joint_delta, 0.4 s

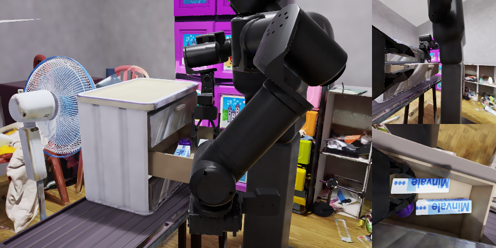R joints -84 -4 93 -119 -88 81 -8, 191 91 149, -7 17 -98, 92 39 0, 50. L joints 91 46 42 -104 -102 -38 90, 22 347 215, 43 -90 0, 0 0 -100, 35. Camera -286 998 540, 50 -82 -29, -85 -52 0

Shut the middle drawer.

R428384459383406448467501 L520512493480528521473499
